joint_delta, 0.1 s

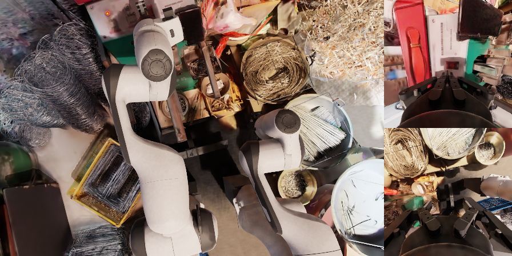R joints -1 -41 1 -152 1 111 45, 332 -170 808, 1 0 -100, -100 2 -1, 85. L joints 6 1 -7 -99 13 151 26, 734 178 1062, 78 10 -62, -61 -12 -78, 1. Camera 285 96 1752, 10 -1 -99, -15 -99 0

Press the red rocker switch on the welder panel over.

L497548495541515509486499
